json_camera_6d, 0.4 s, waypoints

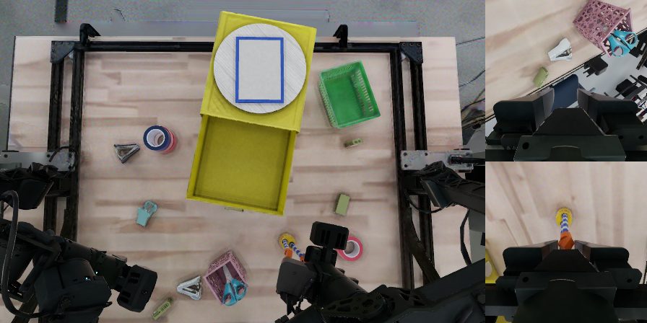R 128 203 527, -13 3 99, -21 98 -6, 20. L -199 242 522, 43 56 71, 84 4 -54, 30. Camera 699, 2 -8 -100
{"right": {"position": [0.128, 0.203, 0.527], "rotation": [0.970, 0.215, 0.117, -0.209, 0.976, -0.060], "gripper": 0.020}, "left": {"position": [-0.199, 0.242, 0.522], "rotation": [0.331, -0.830, 0.448, 0.841, 0.044, -0.539], "gripper": 0.030}}

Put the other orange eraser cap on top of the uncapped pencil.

{"right": {"position": [0.127, 0.203, 0.536], "rotation": [0.970, 0.214, 0.118, -0.208, 0.976, -0.059], "gripper": 0.007}, "left": {"position": [-0.199, 0.242, 0.523], "rotation": [0.329, -0.831, 0.449, 0.842, 0.043, -0.538], "gripper": 0.030}}
